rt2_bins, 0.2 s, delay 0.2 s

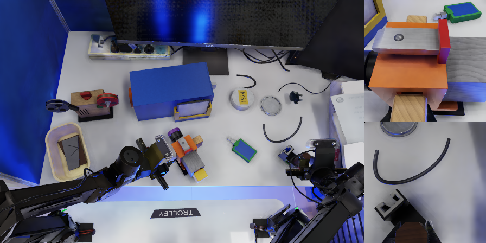R 190 -393 86, 70 0 -71, 1 -100 1, 22. L 206 6 59, 40 -74 -54, -87 -49 3, 24. Camera 7 -2 856, 37 -3 -93, -2 -100 3

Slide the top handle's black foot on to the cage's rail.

0 130 138 139 110 117 148 255 128 128 127 127 129 128 255
